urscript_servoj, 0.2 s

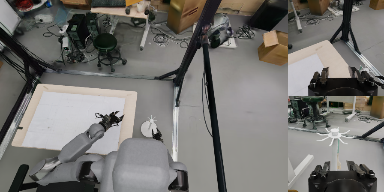R joints -75 78 10 57 7 22 -3, 383 -135 -252, 83 30 -47, 33 -94 0, 41. L joints 79 -29 -20 -136 -61 40 -18, 398 163 134, 65 -37 -66, -49 -87 0, 49. Camera 49 -30 1287, 41 2 -91, 8 -100 2
servoj([-1.3077, 1.3556, 0.1776, 1.0023, 0.1144, 0.3820, -0.0460]) # right
rq_move(135) # right
servoj([1.3828, -0.5001, -0.3486, -2.3674, -1.0731, 0.6943, -0.3077]) # left
rq_move(113) # left

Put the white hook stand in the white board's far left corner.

servoj([-1.2219, 1.3783, 0.1313, 0.8993, 0.1379, 0.4006, -0.0340]) # right
rq_move(139) # right
rq_move(115) # left
